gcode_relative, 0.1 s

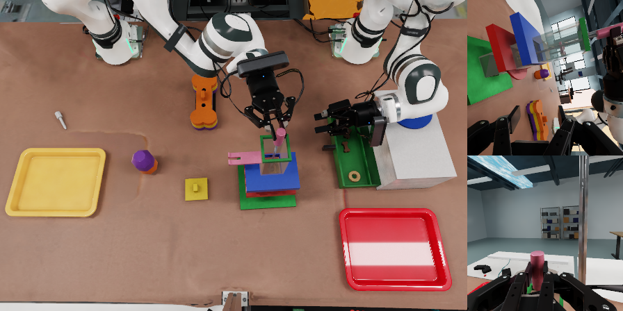R 576 116 403, 97 26 -2, 26 -97 -1, 22. L 458 263 227, 13 -97 -21, -23 -24 94, 63. Camera 874 25 1039, -35 -3 -93, -1 100 -2

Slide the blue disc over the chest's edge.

T1 G91 G1 X0.5 Y0.2 Z-0.1 A0.0 B0.0 C0.0 S0.4
T2 G91 G1 X0.0 Y0.0 Z0.0 A0.0 B0.0 C0.0 S62.3
